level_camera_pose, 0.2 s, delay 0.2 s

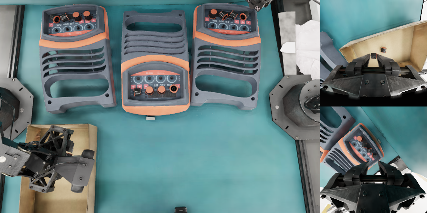R 270 517 403, -10 99 10, 67 -1 74, 31. L -250 617 -16, 3 100 0, -25 0 -97, 18. Camera 675, 1 98 20, 100 -1 0
R567629351490599510567499574031 L438654246503600500475500403018

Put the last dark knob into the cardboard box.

L437658246503600500475500403004
